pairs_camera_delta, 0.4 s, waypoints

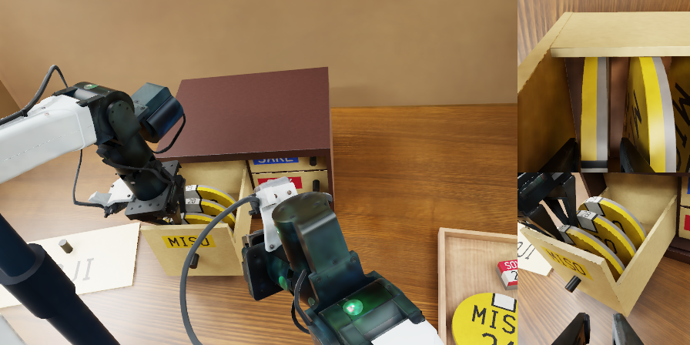R -8 95 613, -47 -14 87, 87 -24 43, 13. L -134 80 739, 32 67 67, 9 -73 68, 23. Camera 700, -16 -69 -71

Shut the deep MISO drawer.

R: position x=-12 y=+37 z=+21 rotation rx=-2.4 ry=+5.7 rz=+15.5 grip=-1 | L: position x=-9 y=-21 z=-26 rotation rx=+5.5 ry=+1.8 rz=-2.9 grip=+1
